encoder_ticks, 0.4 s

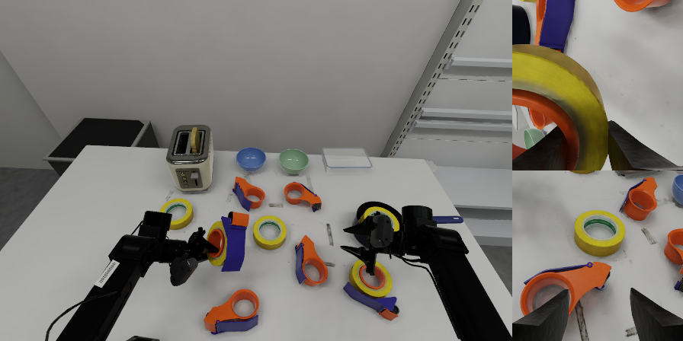R joints -6 78 69 -59 -52 -69, 289 -212 174, 36 75 -56, 93 -34 13, 49. L joints -5 63 53 -48 45 140, 244 166 142, 28 -74 -61, -28 54 -79, 27. Camera -65 38 802, 70 2 -72, 4 -100 2
1978,2931,2837,1372,1460,1262,49,1996,2766,2653,1497,2562,3636,27

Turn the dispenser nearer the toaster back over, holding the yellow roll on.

2048,2933,2822,1504,1346,1302,50,1937,2782,2613,1722,2683,3581,0
